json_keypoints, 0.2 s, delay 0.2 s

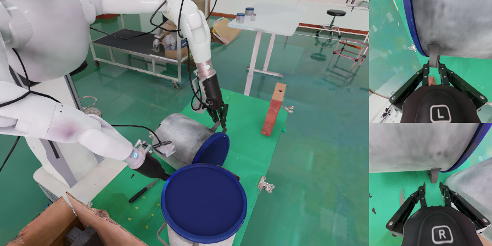R 497 1 95, 31 45 -83, 94 -28 20, 44. L 555 270 234, 32 6 -94, -93 20 -31, 24. Camera 817 -427 841, -42 65 -64, 84 54 0
{"right": {"points": [459.3, -53.7, 195.1, 467.0, 9.8, 88.6, 526.9, -7.9, 101.5]}, "left": {"points": [516.1, 262.8, 347.0, 534.1, 274.6, 226.8, 575.5, 265.9, 240.4]}}

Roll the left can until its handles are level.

{"right": {"points": [468.5, -48.0, 182.2, 474.8, 15.6, 75.7, 535.2, -1.5, 88.3]}, "left": {"points": [516.1, 262.7, 347.0, 545.5, 272.1, 230.6, 564.1, 268.2, 236.7]}}
